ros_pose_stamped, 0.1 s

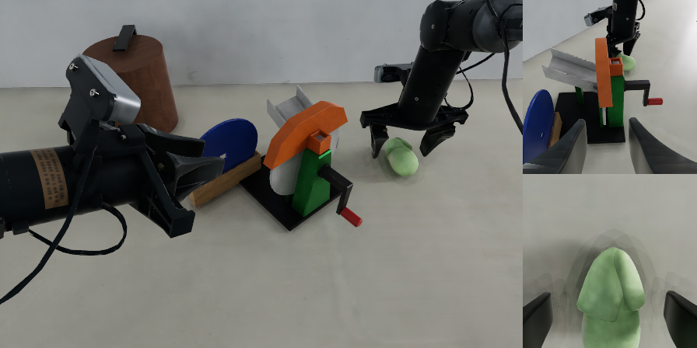R 473 -244 34, 6 2 -100, 6 -100 -1, 80. L 276 54 197, 59 -72 -37, -77 -64 1, 29. Camera 8 -15 451, 69 2 -72, 1 -100 -1
right_pose: {position: {x: 0.4727, y: -0.2439, z: 0.0341}, orientation: {x: -0.999, y: -0.028, z: -0.032, w: 0.007}}
right_gripper: {position: 0.0803}
left_pose: {position: {x: 0.2764, y: 0.0538, z: 0.1971}, orientation: {x: 0.749, y: -0.352, z: 0.506, w: 0.241}}
left_gripper: {position: 0.0292}

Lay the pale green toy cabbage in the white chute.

right_pose: {position: {x: 0.4696, y: -0.2429, z: 0.0304}, orientation: {x: -0.999, y: -0.030, z: -0.027, w: 0.008}}
right_gripper: {position: 0.0801}
left_pose: {position: {x: 0.2765, y: 0.0537, z: 0.1971}, orientation: {x: 0.749, y: -0.352, z: 0.506, w: 0.241}}
left_gripper: {position: 0.0301}
